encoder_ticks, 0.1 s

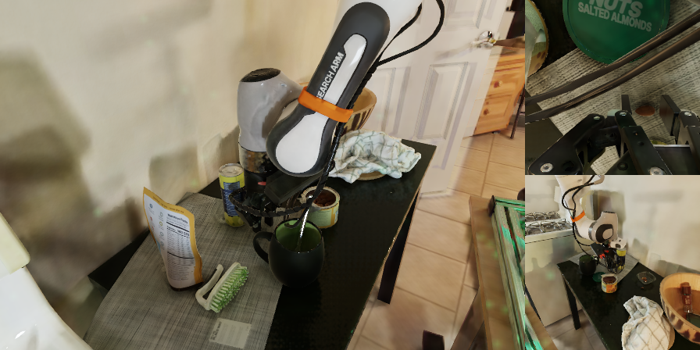R joints 6 30 0 -125 -3 157 29, 564 54 26, 4 -1 -100, 36 93 0, 34. Camera 302 575 540, 37 -75 -55, -91 -41 -5
2111,2386,2048,629,2014,3837,2374,34

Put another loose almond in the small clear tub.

2120,2409,2037,647,2007,3856,2389,34
